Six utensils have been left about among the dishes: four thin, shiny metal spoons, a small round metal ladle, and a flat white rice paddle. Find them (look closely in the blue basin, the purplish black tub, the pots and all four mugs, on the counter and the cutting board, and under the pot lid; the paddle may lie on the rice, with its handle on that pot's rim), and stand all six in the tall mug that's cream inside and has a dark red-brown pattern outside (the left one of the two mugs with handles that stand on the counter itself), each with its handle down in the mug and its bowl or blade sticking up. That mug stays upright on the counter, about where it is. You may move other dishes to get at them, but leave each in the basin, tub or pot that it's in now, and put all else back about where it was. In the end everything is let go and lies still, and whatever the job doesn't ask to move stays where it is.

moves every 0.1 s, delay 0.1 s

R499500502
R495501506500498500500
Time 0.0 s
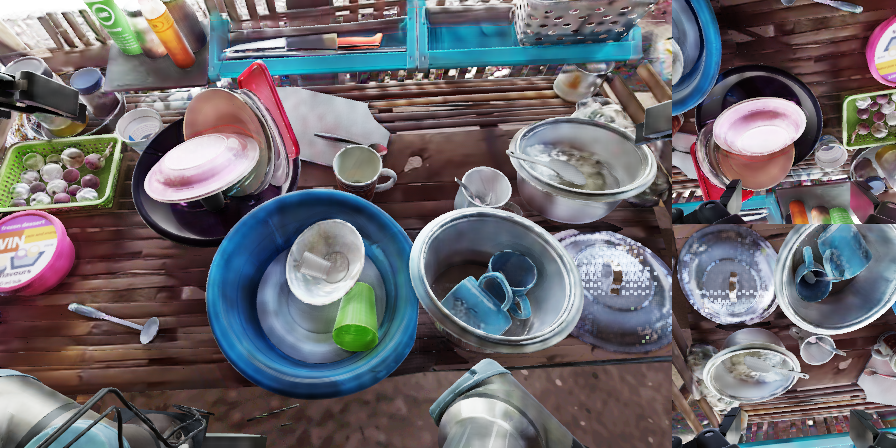C563 R590592322499588547400496507087 L413592336504589546400500509088

R490503514500495500500
R482506524499491500500
R472509534499487500500
R460512544499483499500
R447517552499479499500
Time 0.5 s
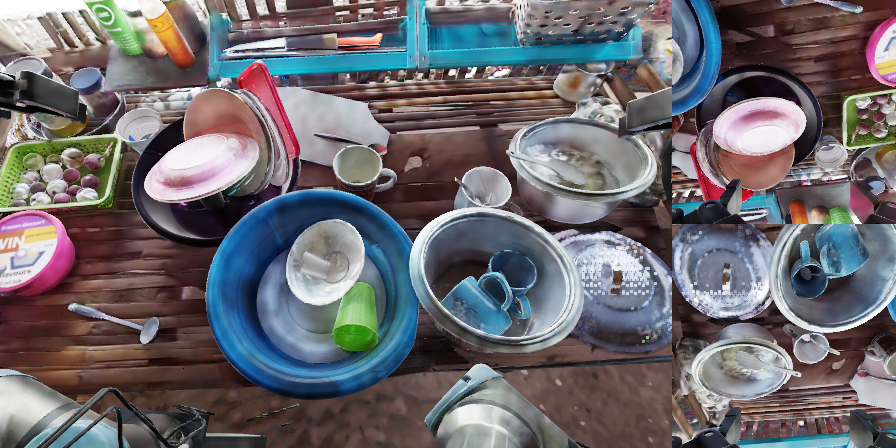C563 R586593327496589546400495501087 L413592336504589546400500509088

R431522559499476499500
R413527563499473499500
R394533563499471499500
R413527548499477499500
R398532545499476499500
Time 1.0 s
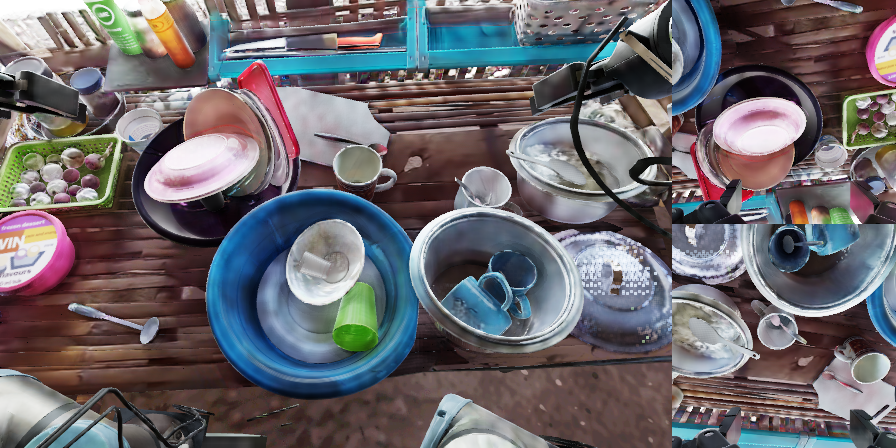C563 R565600344486589543403496476087 L413592336504589546400500509088

R381538539499474498500
R402531529499479499500
R380538524500476498500
R360546514500473499500
R384538508500478499500
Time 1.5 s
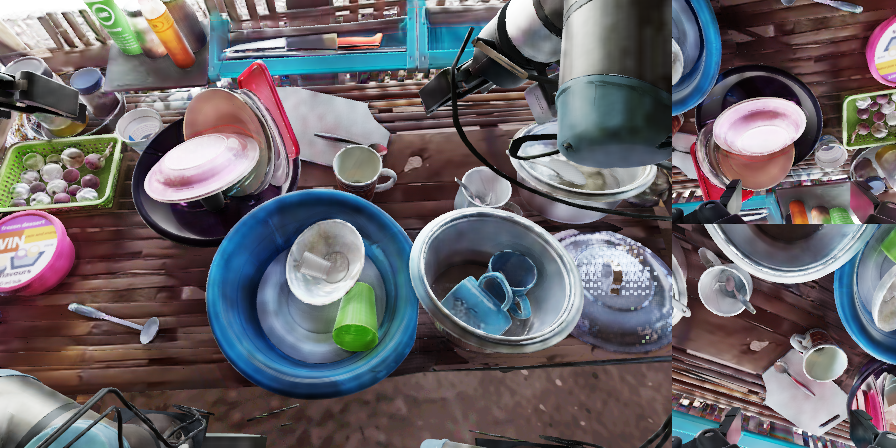C563 R534610356477590537412497453087 L413592336504589546400500509088

R363546496500476499500
R398534493500482499500
R376543481500479499500
R405533483500484499500
R381544468500480499500
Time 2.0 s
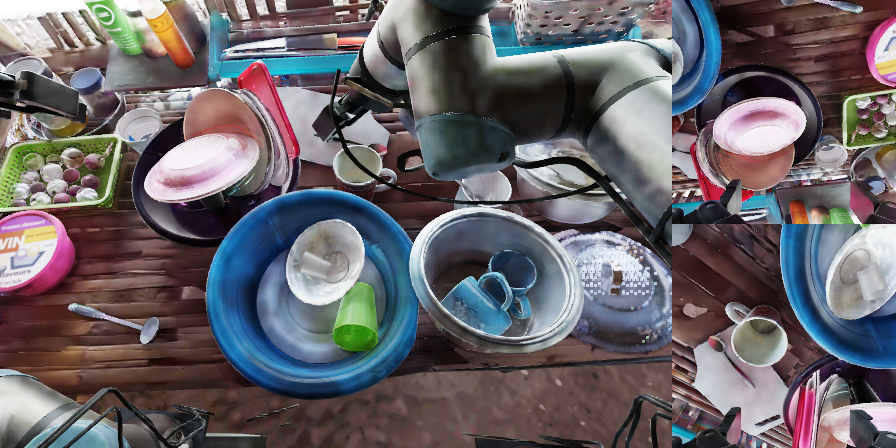C563 R497623356470590531425498434087 L413592336504589546400500509088

R409534473501485499500
R386545455501481499500
R413534463501485499500
R392544445501482499500
R380552427501479499500
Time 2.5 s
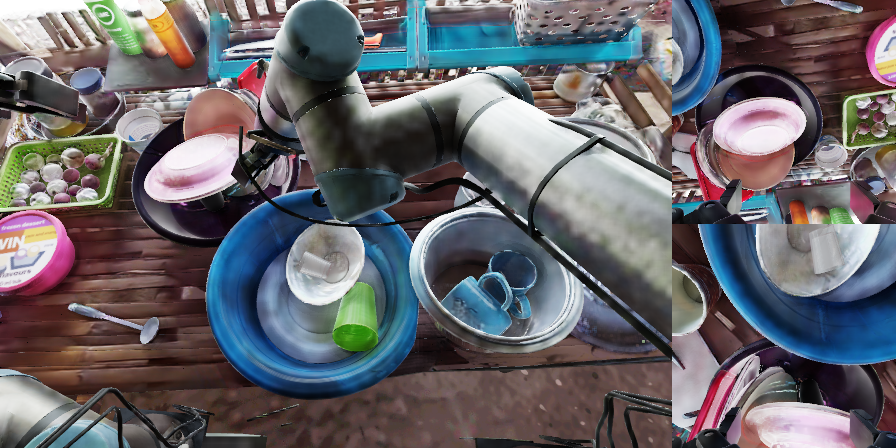C563 R466635346466591525438499421087 L413592336504589546400500509088

R401543437500483500500
R395549422500481500500
R425536440500486500500
R420541428501485500500
R420544418501484500500
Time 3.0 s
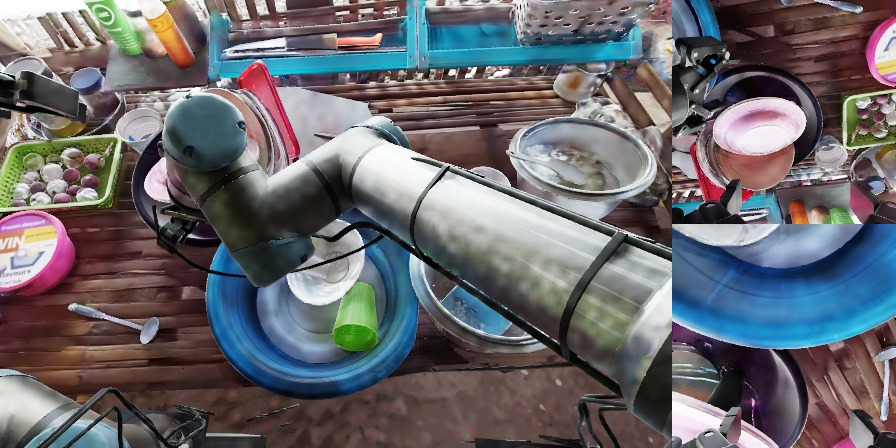C563 R436648327462591519454499411087 L413592336504589546400500509088

R419547410501483500500
R438537427501487500500
R446534431501488500500
R458528441500490500500
R468522453500492500500
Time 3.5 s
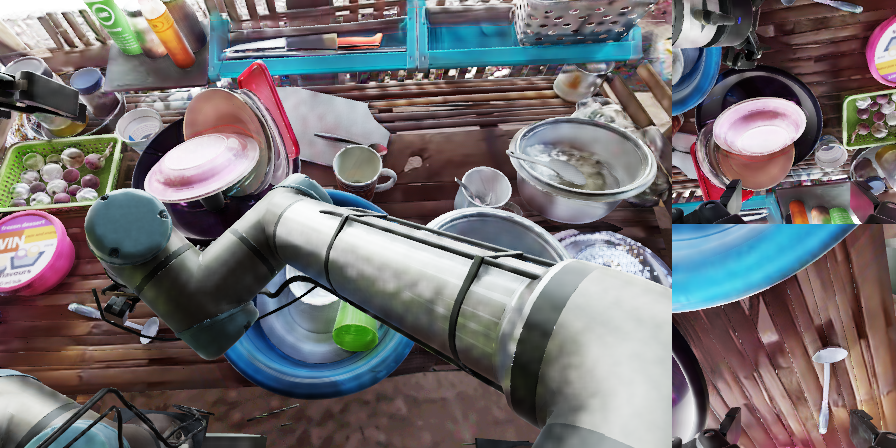C563 R414660304460591514468500405087 L413592336504589546400500509088

R478515467500494500500
R487509480500497500500
R492505490
R496502495
R497501498
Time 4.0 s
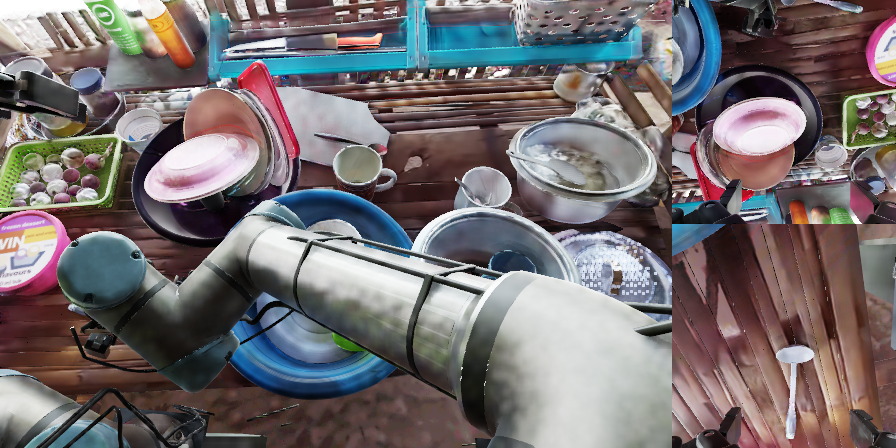C563 R408664295460591511473500404087 L413592336504589546400500509088

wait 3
R492511502
R476537507
R462563510
R459571509
R467558507
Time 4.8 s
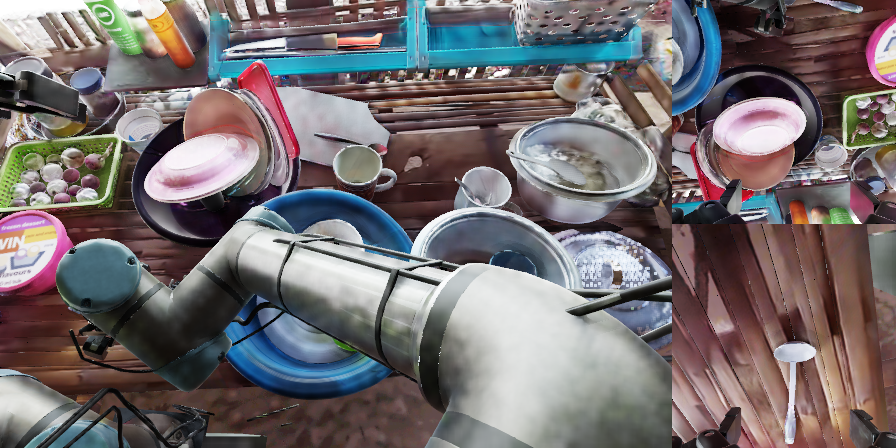C563 R403672296460591511473500404087 L413592336504589546400500509088

R479539504
R488522502
R495511501
R497505500
R499502500
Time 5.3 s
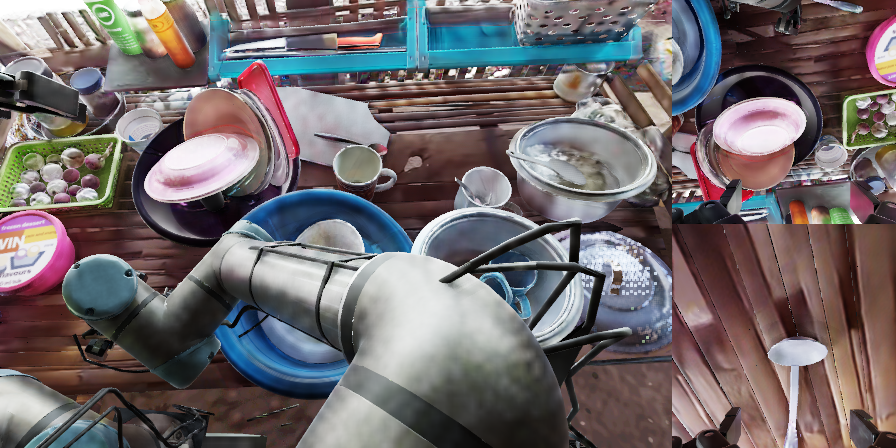C563 R397683297460591511473500404087 L413592336504589546400500509088

hold
hold
hold
R497506501500501500460
R495511501500501500460
R492516502500501500460
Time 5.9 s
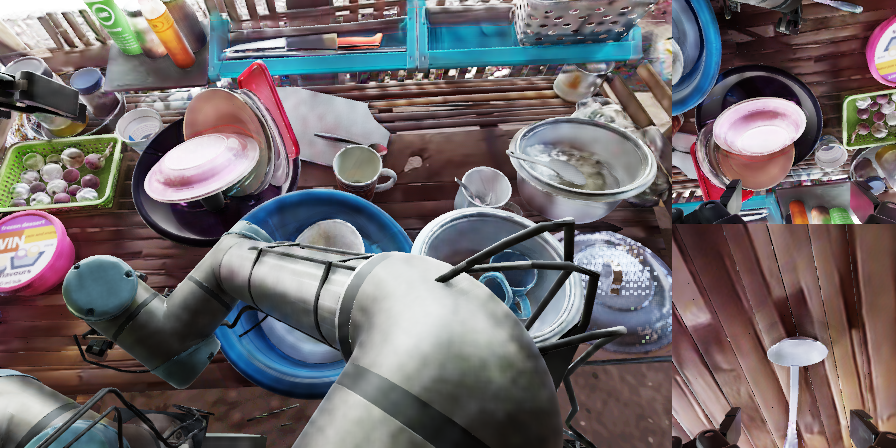C563 R396684297460591511473500404087 L413592336504589546400500509088

R493514502
R492516502500501500460
R492517502500501500469
R492516502500501500482
R494512501500500500482
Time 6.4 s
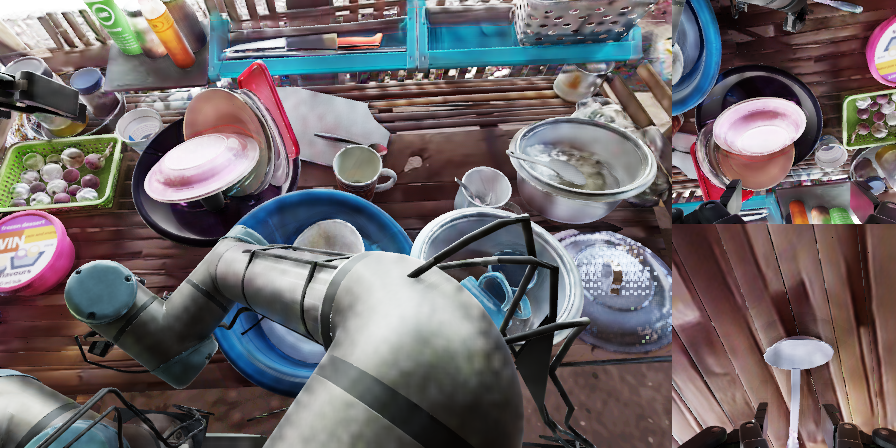C563 R394689298460591512472500404042 L413592336504589546400500509088

R496508501500500500493
R498504500500500500469
R499502500500500500470
R500501500500500500470
hold
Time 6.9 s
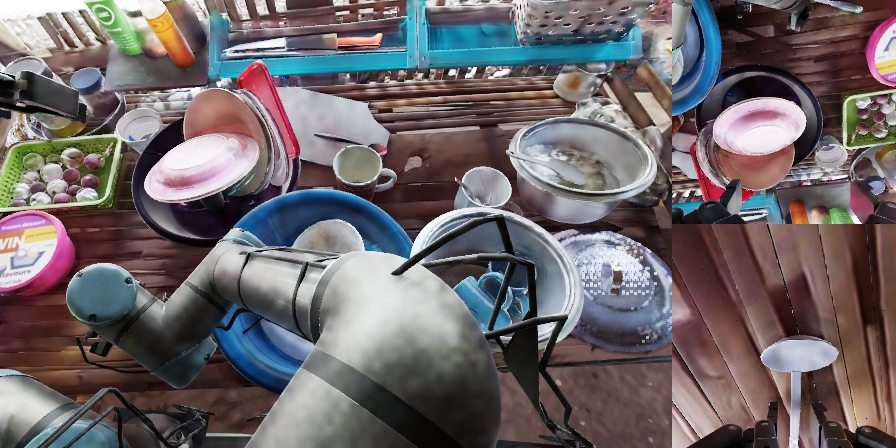C563 R393691298460591512471500404023 L413592336504589546400500509088

R500500500500500500482
R500500500500500500493
R500500500500500500493
R500500500500500500493
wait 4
R500489500
R500477500
R512460498497505500493
R523445497493509500493
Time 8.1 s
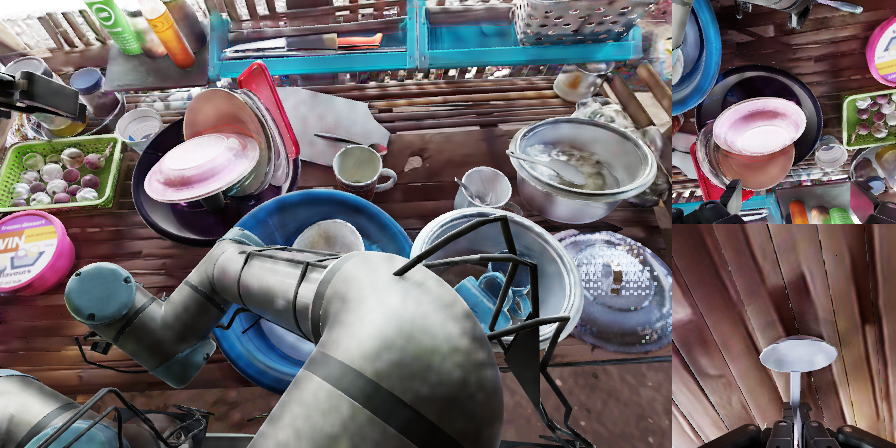C563 R393690298460591512471500404007 L413592336504589546400500509088

R538439495489515500493
R550438493485519501493
R557438492483522501493
R561438491481524501493
R563438490481525501493
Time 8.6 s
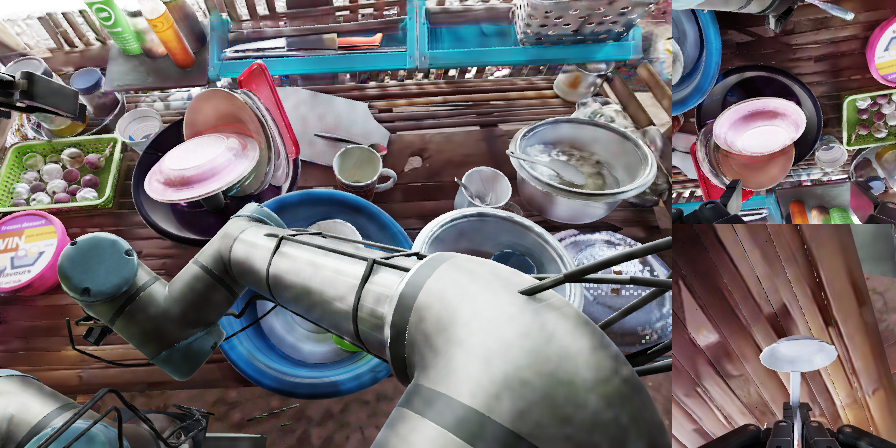C563 R404672297461592507457489410007 L413592336504589546400500509088

R564438490480525501493
R562440490481525501493
R561442490481524501493
R552451492484520501493
R543460493487517501493
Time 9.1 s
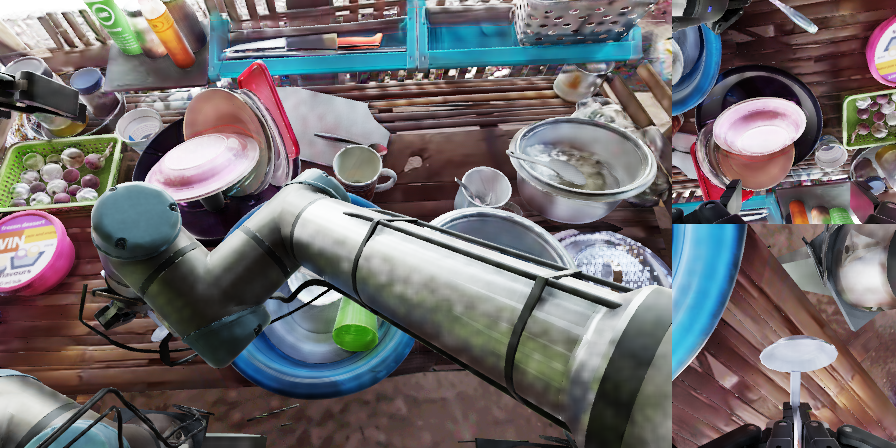C563 R424652294460592498435471430007 L413592336504589546400500509088

R530473495491512500493
R519483496494507500493
R510491498497504500493
R505495498
R503497499
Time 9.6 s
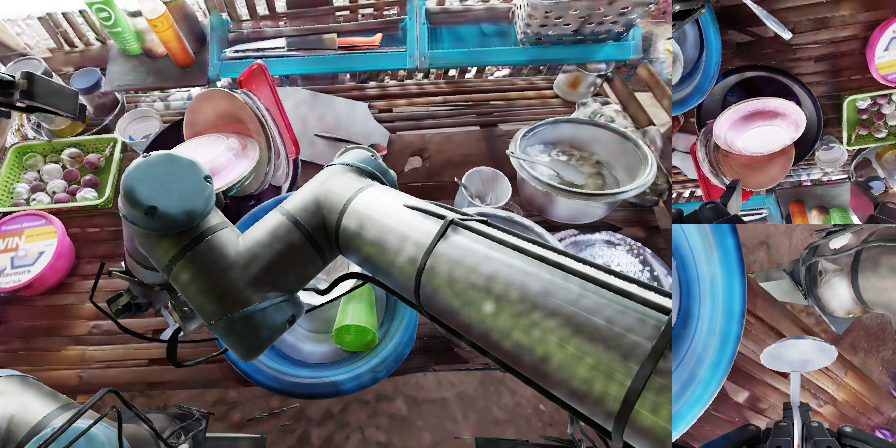C563 R431646292460591496429466439007 L413592336504589546400500509088

R502499499
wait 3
R502499503498502500493
R507499511495507500493
R514499525489515500493
R522499541482525500493
R532498557475535501493
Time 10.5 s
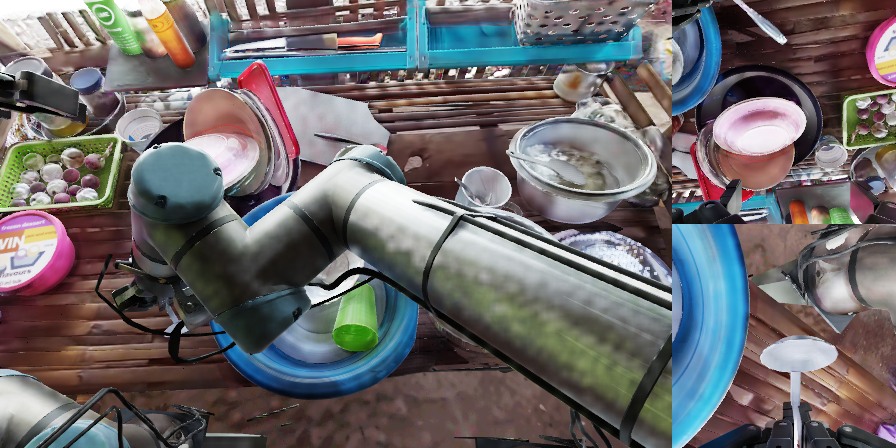C563 R433646296459591494424462447007 L413592336504589546400500509088

R542497571468545501493
R552494583462553502493
R562489593456560504493
R572485600452565505492
R581480604449568507492
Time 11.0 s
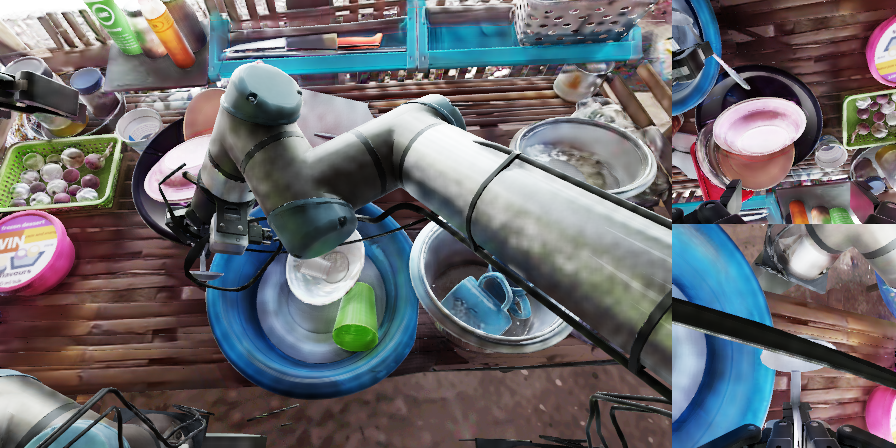C563 R446644316452587485412452500007 L413592336504589546400500509088

R565483580461553506492
R570480580460553507492
R575477579459553509492
R584473583456556510492
R591471584455556512492
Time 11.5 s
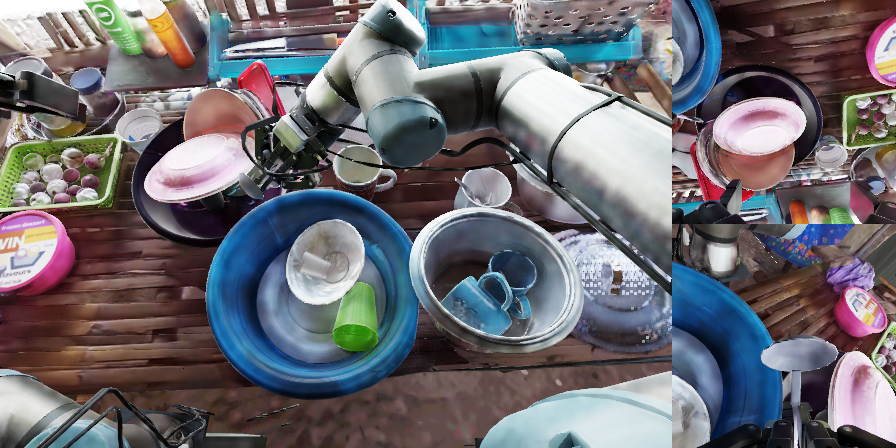C563 R468639342435574482438462568007 L413592336504589546400500509088

R591470579457553513492
R586472570462547513492
R574476557469539512492
R556482541477529509493
R537488526485519506492
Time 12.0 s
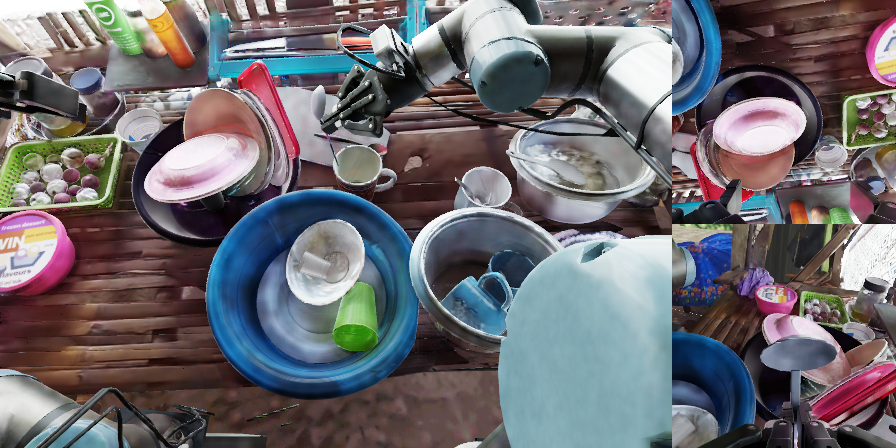C563 R493630364420559493486494599007 L413592336504589546400500509088

R521493515492511504493
R511497508496505502493
R505499504498502501493
R502500502
R501500502
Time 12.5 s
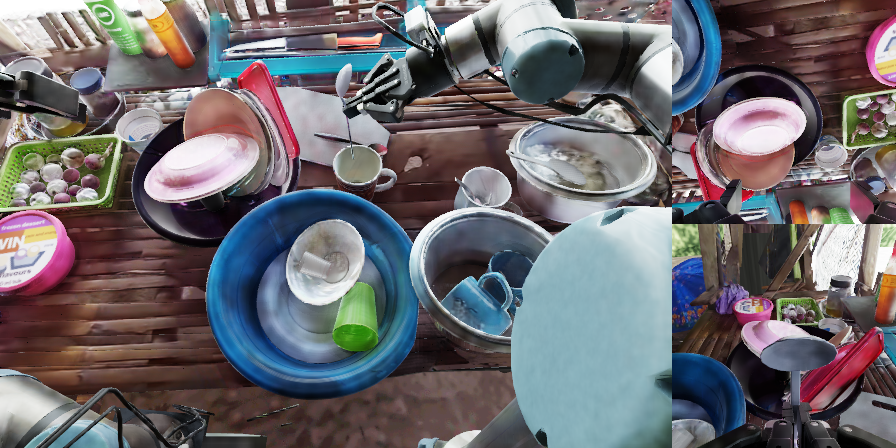C563 R501628368417555497499503600007 L413592336504589546400500509088

hold
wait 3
R501506501
R501512501501499498493
R501518501502499498493
R501522500502499497493
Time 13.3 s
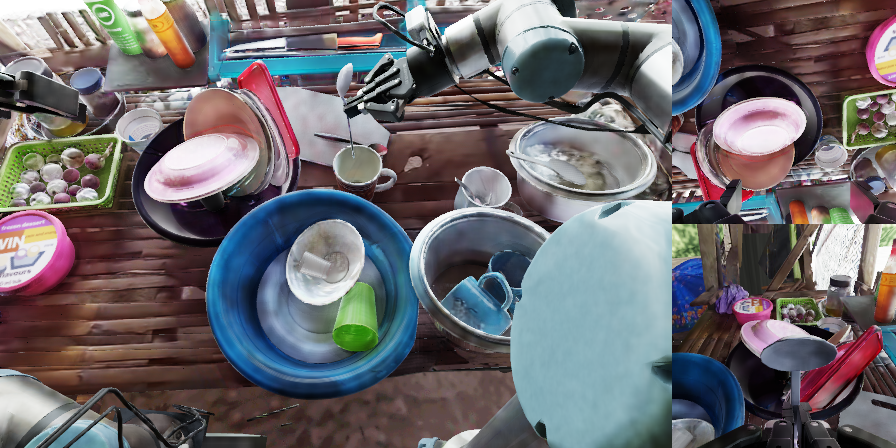C563 R501629369417555497499503600007 L413592336504589546400500509088

R500525500502499497493
R499525499502499498493
R499526499
R499526499
R499526499
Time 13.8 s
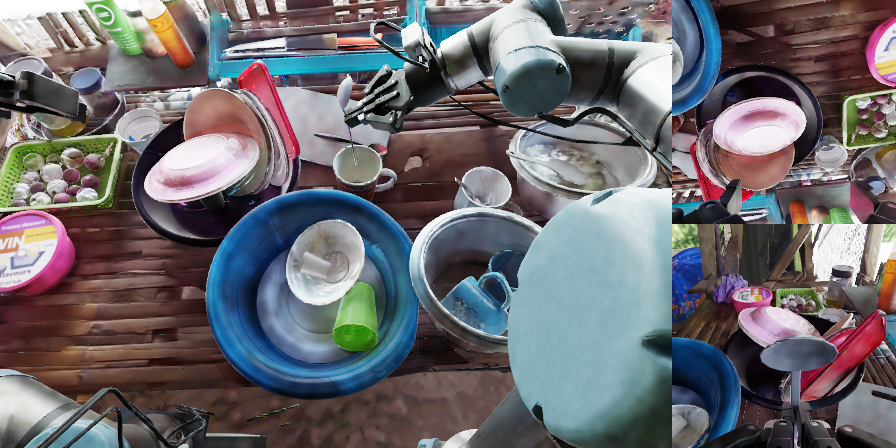C563 R501636369418557498498501600007 L413592336504589546400500509088

R500526499500499499493
R500526499
R500522499
R499522499
R499522499
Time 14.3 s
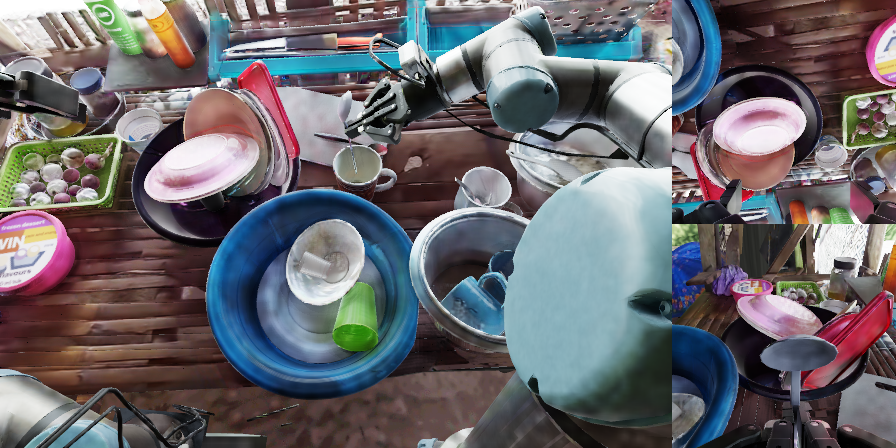C563 R501643370418558497497501600007 L413592336504589546400500509088

R499523499
R499525499
R499525499
R499526499
R499525499
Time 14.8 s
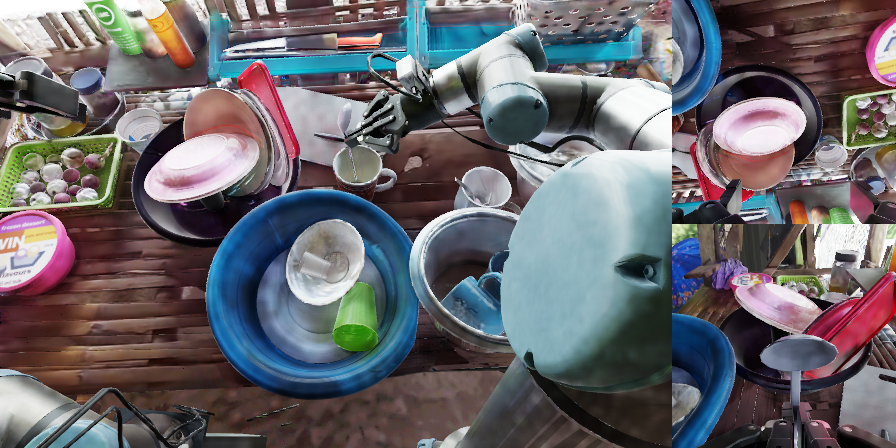C563 R501650370418558497497501600007 L413592336504589546400500509088

R500525498
R500525498
R500525498
R500520499
R500514499
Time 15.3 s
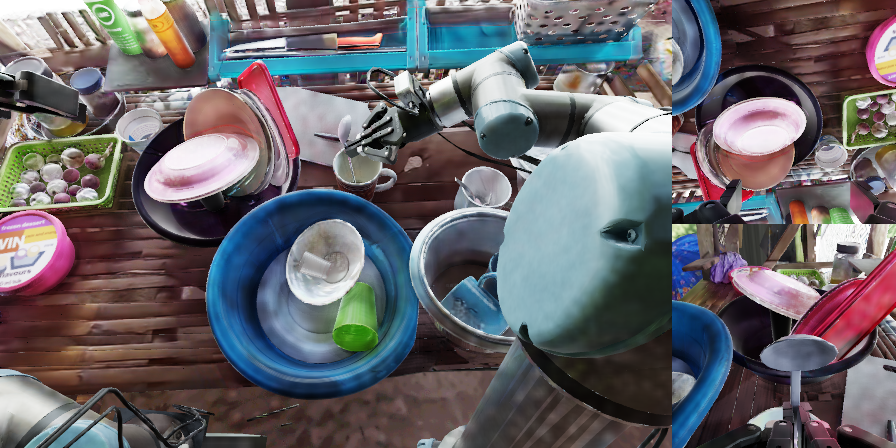C563 R501657369418558497497501600007 L413592336504589546400500509088

R500508499
R500505499500500499521
R500503499500500499520
R500502499500500499520
R499501499500500500521
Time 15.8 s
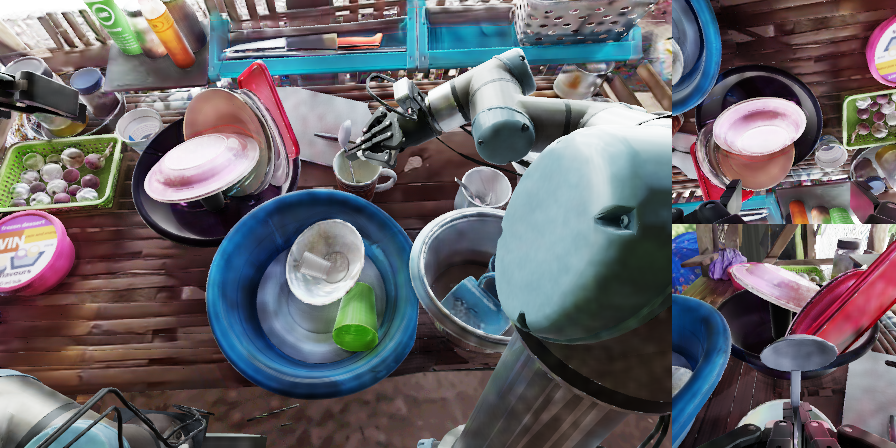C563 R501659370419558497497501600011 L413592336504589546400500509088

R499501499500500500512
hold
hold
hold
hold
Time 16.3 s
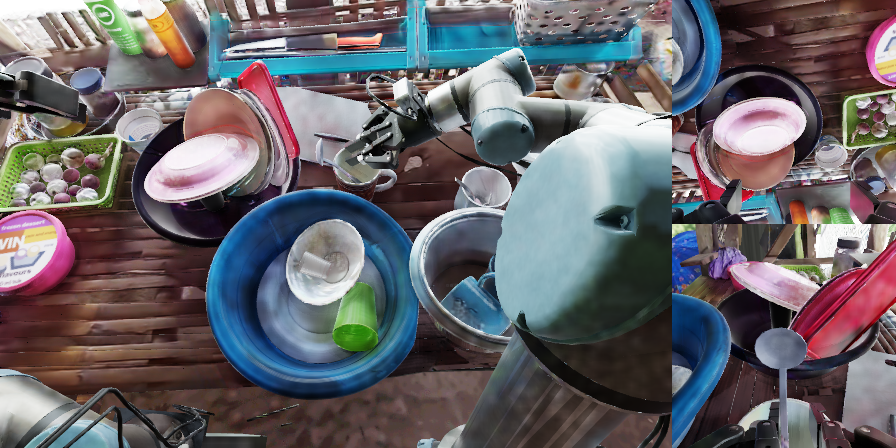C563 R501659370419558497497501600027 L413592336504589546400500509088

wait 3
R505490500
R510479500
R519460501
R528443503
R537437509503505498527
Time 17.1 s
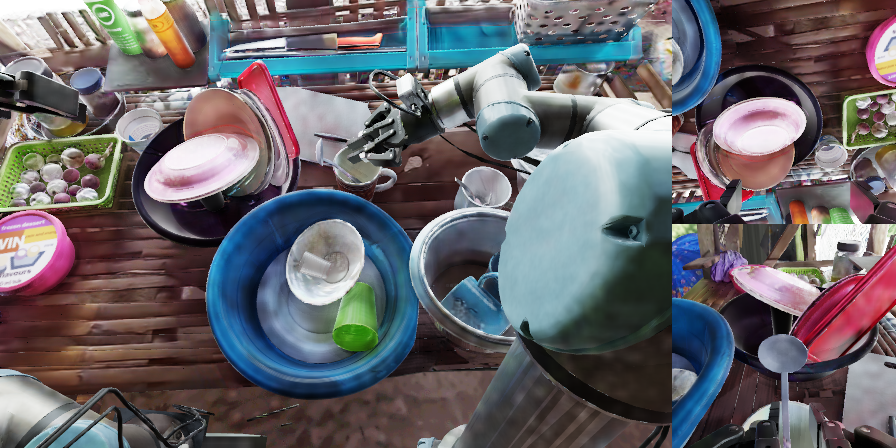C563 R503656369419558497497501600027 L413592336504589546400500509088

R543435514504509496527
R542445516505511495527
R538455517505512495527
R527469513504509496514
R518480509503506497500
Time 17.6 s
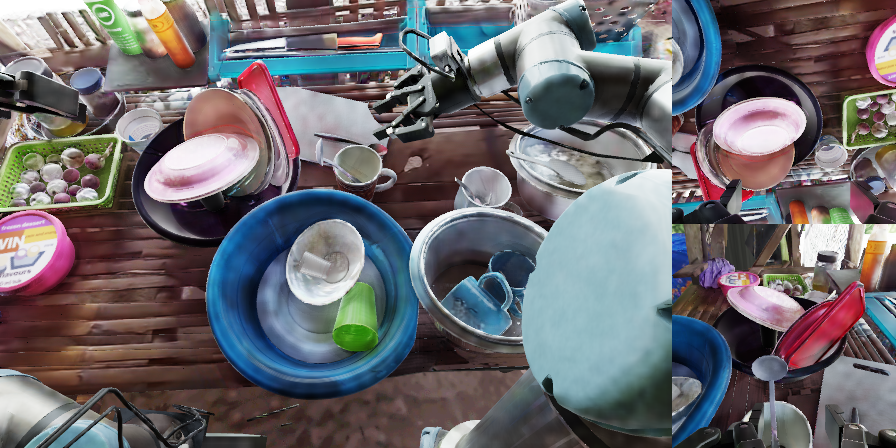C563 R514639373421561505505498600054 L413592336504589546400500509088

R510488505502504498500
R506493503
R504496502
R502498501
R502498500
